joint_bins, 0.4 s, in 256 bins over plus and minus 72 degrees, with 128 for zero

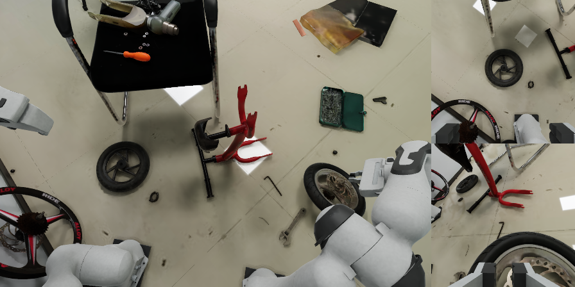R joints -12 26 -33 -103 44 85 -68, 476 -561 259, 1 73 -68, 81 -41 -42, 13. L joints 6 -31 14 -108 7 78 65, 320 476 616, 0 0 -100, 0 -100 0, 78. Camera 150 -68 1166, 37 7 -92, 19 -98 0

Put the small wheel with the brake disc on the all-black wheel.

119 139 132 139 129 127 126 125 128 128 128 128 128 128 128 255
